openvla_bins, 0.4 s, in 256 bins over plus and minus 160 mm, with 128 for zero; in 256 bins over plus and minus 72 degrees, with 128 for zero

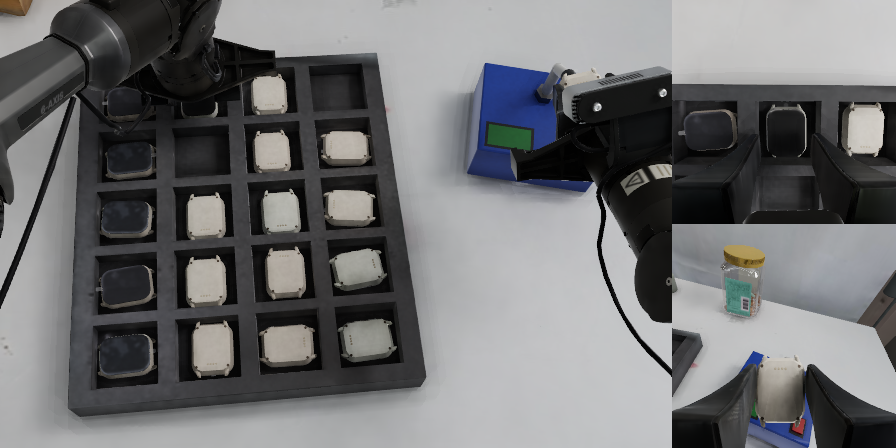R 215 -112 664, -10 -67 74, 98 -21 -5, 37. L -144 -137 784, -8 12 99, 99 -8 9, 42. Camera 724, 5 -41 -91

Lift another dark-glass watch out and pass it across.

125 119 146 131 131 121 68 128 128 128 128 128 128 104
